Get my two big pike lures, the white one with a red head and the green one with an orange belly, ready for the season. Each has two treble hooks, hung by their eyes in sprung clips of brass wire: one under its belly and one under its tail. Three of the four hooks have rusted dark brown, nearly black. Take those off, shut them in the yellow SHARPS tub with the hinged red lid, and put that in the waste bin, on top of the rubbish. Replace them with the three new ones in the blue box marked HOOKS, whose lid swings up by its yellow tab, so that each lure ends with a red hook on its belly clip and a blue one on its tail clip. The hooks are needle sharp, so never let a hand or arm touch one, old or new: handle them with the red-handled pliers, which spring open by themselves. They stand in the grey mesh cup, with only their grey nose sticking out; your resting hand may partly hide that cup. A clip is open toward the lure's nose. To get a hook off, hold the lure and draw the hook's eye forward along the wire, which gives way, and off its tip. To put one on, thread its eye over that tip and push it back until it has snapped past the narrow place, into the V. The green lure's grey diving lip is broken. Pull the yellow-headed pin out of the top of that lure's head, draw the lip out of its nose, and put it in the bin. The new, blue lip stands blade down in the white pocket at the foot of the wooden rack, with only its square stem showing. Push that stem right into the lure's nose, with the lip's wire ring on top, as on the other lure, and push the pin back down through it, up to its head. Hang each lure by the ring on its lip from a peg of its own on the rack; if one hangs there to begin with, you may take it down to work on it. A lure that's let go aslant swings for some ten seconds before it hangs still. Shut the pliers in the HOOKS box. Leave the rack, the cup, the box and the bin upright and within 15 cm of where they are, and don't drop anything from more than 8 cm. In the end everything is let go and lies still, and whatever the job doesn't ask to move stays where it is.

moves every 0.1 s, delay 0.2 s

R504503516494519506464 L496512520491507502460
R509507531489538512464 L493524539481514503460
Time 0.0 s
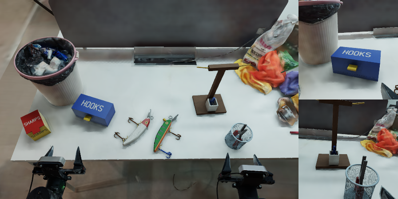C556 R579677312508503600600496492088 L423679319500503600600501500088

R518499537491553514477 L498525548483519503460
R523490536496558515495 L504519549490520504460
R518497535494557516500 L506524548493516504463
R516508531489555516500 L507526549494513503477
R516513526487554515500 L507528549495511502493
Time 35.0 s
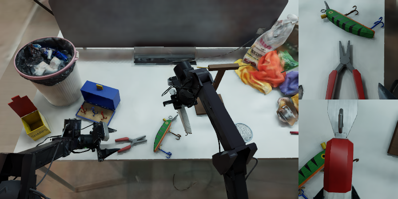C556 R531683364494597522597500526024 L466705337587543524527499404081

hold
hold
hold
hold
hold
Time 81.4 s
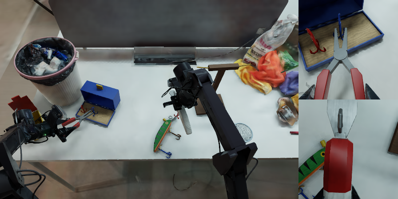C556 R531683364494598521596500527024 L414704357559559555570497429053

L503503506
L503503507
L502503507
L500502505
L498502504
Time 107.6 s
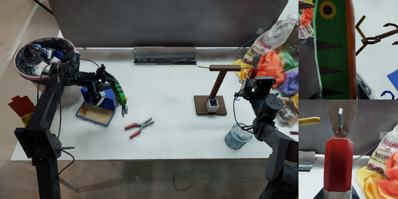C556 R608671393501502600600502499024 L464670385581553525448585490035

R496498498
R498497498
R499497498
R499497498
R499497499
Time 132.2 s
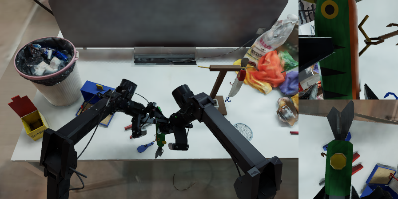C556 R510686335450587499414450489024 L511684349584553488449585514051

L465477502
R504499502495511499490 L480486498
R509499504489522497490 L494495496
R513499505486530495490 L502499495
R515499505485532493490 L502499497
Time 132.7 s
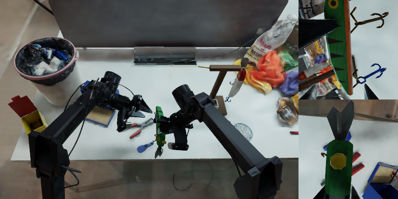C556 R511685336450587499413450501024 L498677352584553490448584513051

R516500504484533492490 L501497490480494493479
R516500504483533493490 L500496484461487486479
R516503503483533492490 L498492480450482482487
R516504503483533492490 L496487482449480482500
R516503503483533492490 L495481483449480481500
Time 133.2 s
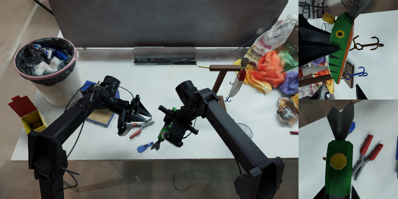C556 R517684339458591502423463552024 L498677346591538484459587474031

R516502502483532493490 L494479484449480481500
R517502502483532493490 L500486489449480481500
R518502502483533492490 L506493494449480481500
R517503502482533492490 L515504499448479481500
R517503501482533492490 L520512504448478480500
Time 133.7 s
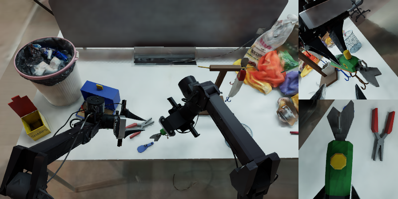C556 R522683341465594498456485588024 L496674337600506499496544410031

R512503498488521494490 L513509506466485486500
R507503496494510496490 L503500507485492493500
R504502497497503497490 L498495507498496497500
R503502498498501498490 L499498506500497499500
R503502497 L499498505501497499500
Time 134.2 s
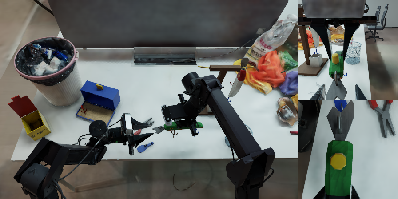C556 R526683342469595494482500598024 L502677336599495516516498401031

R503503497 L499498505501497499500
R503503498 L499499503
R502502499
hold
hold
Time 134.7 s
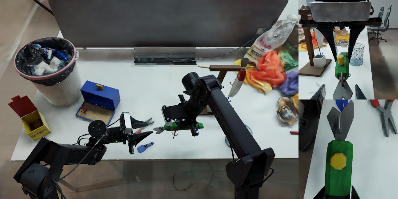C556 R527683342470595493482501598024 L502676337598494518518499402031

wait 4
L509500503499500500500
L518500505
L523500506498499500500
L523501505
L520501506
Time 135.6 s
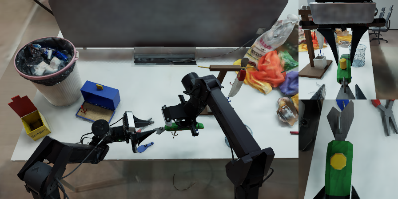C556 R527684342470595493482502598024 L507676339598494519519498402031

L519501505
L518500505
L518499504
L517499504
L516500503
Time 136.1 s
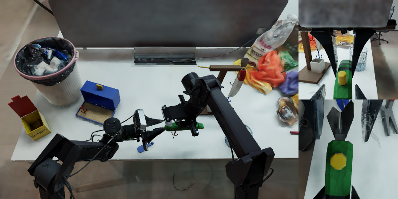C556 R527684342470595493482502598024 L515677341598494520520497402031

L511500502
L505500501
hold
hold
hold
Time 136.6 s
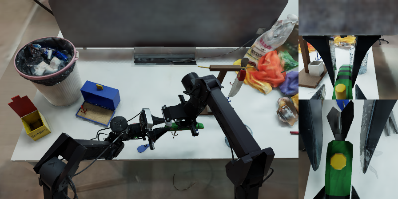C556 R527684342470595493482502598024 L519677341598494520520497402031

L501500501500500501469
L501500500500500501469
L501500500500500500482
L500499501500500500491
L500499501500500500491
L500499501500500500491
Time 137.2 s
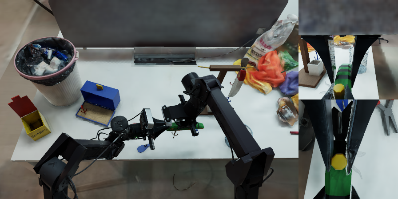C556 R527684342470595493483502598024 L520677341598495519519497402010

L499497500
L499494500
L499492500
L499491500
L498489500
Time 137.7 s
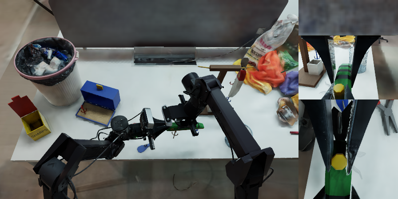C556 R527684342470595493483502598024 L520677341598496519519496402010

L498488500
L499488500
L499488500
L499490500
L499492499
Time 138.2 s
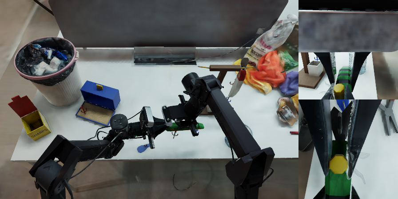C556 R527684342470595493483502598024 L520674341598497519519495402010

L500494499
L500494499
L500493499
L499494499
L500495500
L500496499
hold
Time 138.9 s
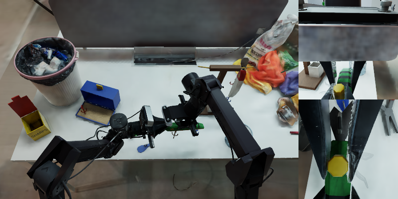C556 R527684342470595493483502598024 L519673341598496519519496402010

hold
hold
L500502500
L500502500
L500502500
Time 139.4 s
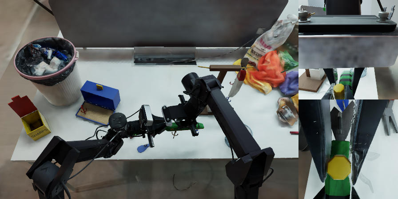C556 R527684342470595493483502598024 L519671341598495520519497402010

hold
hold
hold
hold
L500501500499500500514
L500501500499500500512
L500501500499500500510
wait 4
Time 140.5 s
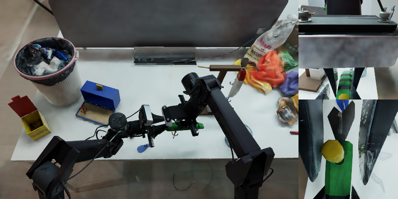C556 R527684342470595493483502598024 L519671342598495520519497402021

hold
L493502498
L486502497
L486504496
L488502497502500500500
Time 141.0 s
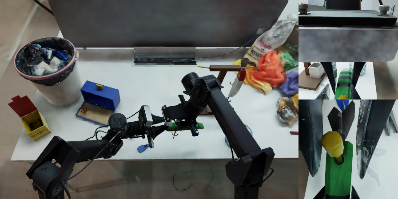C556 R527684342470595493483502598024 L517674341598497519519494402021

L492506496
L496508496
L498506498503501501500
L499504499
L499504499
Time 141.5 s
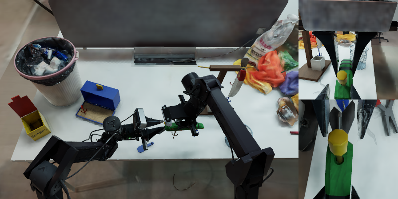C556 R527684342470595493483502598024 L513677341598497520520495402021

L498507498
L498509498
L498507498501501501500
L499504499
L500502499
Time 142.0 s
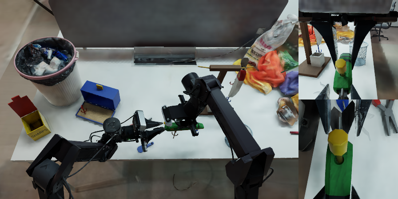C556 R527684342470595493483502598024 L513680340598498520520495402021

L500502499
L500501499501500500478
L500500499501500500478
L500500499501500500489
hold
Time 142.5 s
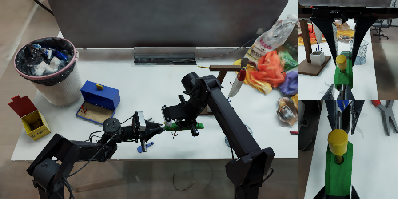C556 R527684342470595493483502598024 L512681340598499519519496402003

hold
hold
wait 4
L500500501499500502498
L500500501499500505498
L499501500498500506498
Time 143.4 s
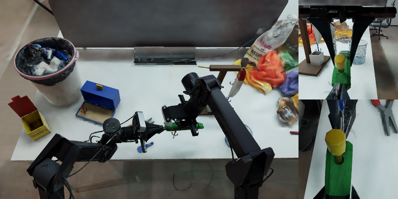C556 R527684342470595493483502598024 L512681340598499519519497402003

L497502500498500505498
L495502499499500503498
L493502498
L493502497
L493502497
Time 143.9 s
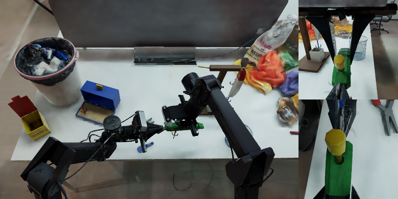C556 R527684342470595493483502598024 L512681339598504520520498402003

L492502497
L493502497
L492502497
L492502497
L492502497
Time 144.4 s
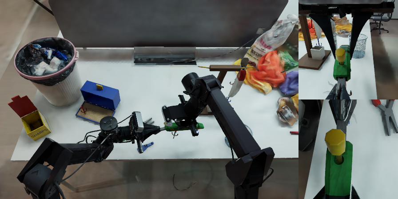C556 R527684342470595493483502598024 L509681339598504520520498402003

L493501496
L494499495
L495497495
L497496495
L499497495
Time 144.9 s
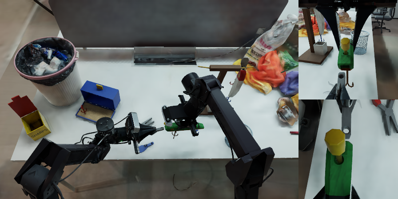C556 R527684342470595493483502598024 L505683339597506522522496402003

L501497495
L501496495
L501496495
L501496495
L501498497
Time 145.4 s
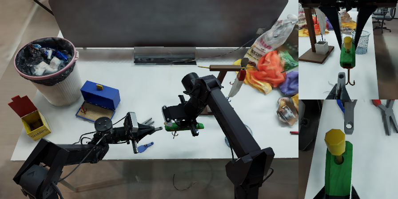C556 R527684342470595493483502598024 L504682339598505521522496402003

L501499498
hold
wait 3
L480498498499499500498
L460496496499498501498
L448487512498491502498
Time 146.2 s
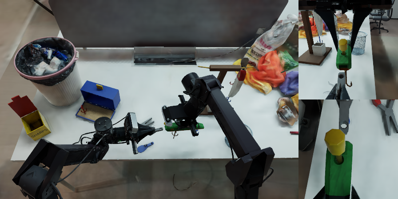C556 R527684342470595493483502598024 L503682337598505519519496402003

L448482526496485503498
L447479537494480504498
L447477543493478505498
L446477545493478505498
L445478545493479505498
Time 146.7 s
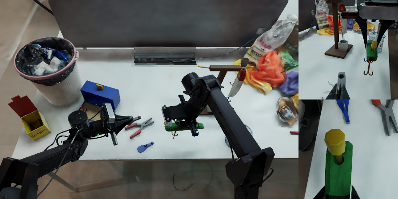C556 R527684342470595493483502598024 L478671350591509541542495409003

L445478543493481504498
L445477543494482503498
L445477542494484503498
L445479543494485503498
L445480542493485503498
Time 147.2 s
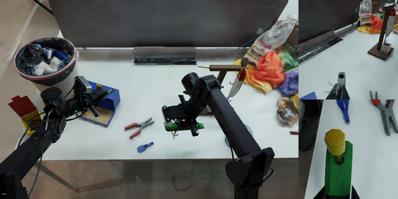C556 R527684342470595493483502598024 L453656372574517565567494426003

L445479542494485502498
L445480542494485502498
L445480542494485502498
L443488543493479503498
L442495543492474504498
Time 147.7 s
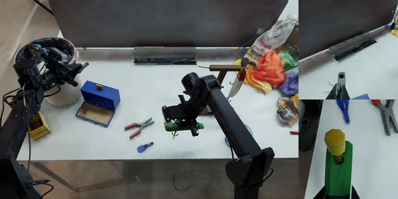C556 R527684342470595493483502598024 L428643393557523579582495443003

L439506546490466505498
L438512546489461506498
L459513528491473503498
L482512509494488500498
L496505500498497499498
